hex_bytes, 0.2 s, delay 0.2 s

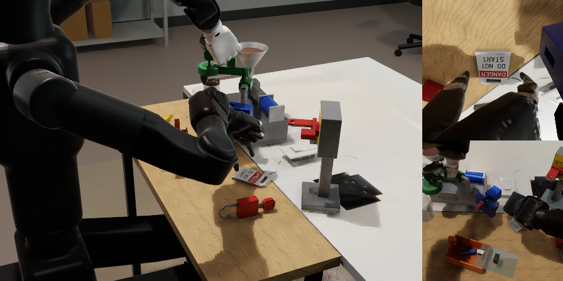R 88 723 1207, 27 94 -22, 53 5 85, 75, tips 16 71 173, 17 158 188, 6 91 124, -9 97 116, -31 110 118. L -3 527 1474, -29 41 86, 68 73 -11, 32, tips -12 94 163, -12 149 170, -3 111 116, 11 112 111, 34 113 109. Camera 768, 0 48 88, 100 0 0

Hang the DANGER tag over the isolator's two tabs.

8008008008008008002F08008008008008008008008008008008008008008008007F480D7FD74B912896FFF800800800800800800800800800800800800800800800
